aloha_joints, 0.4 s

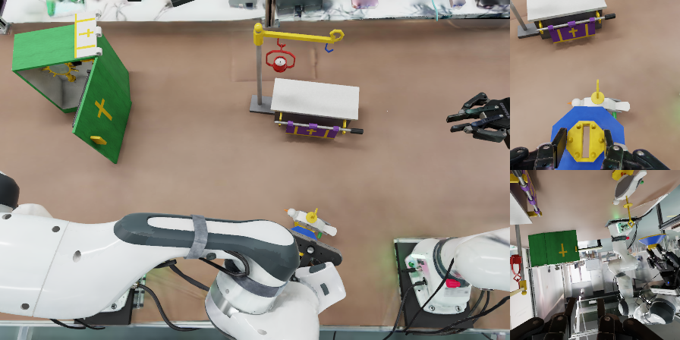R joints 13 -27 -43 -149 46 83 58, 306 -446 371, -10 97 -21, -99 -7 14, 24. L joints -53 3 -46 -119 38 122 -97, 19 -66 292, 50 -19 -85, -38 -92 -2, 42. Camera -38 26 1051, 32 2 -95, 0 -100 -2
[-0.922, 0.046, -0.806, -2.075, 0.664, 2.124, -1.698, 0.49, 0.228, -0.464, -0.752, -2.603, 0.809, 1.443, 1.004, 0.28]

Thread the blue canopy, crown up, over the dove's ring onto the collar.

[-0.920, 0.093, -0.801, -2.070, 0.731, 2.164, -1.725, 0.02, 0.228, -0.464, -0.752, -2.603, 0.809, 1.443, 1.004, 0.28]
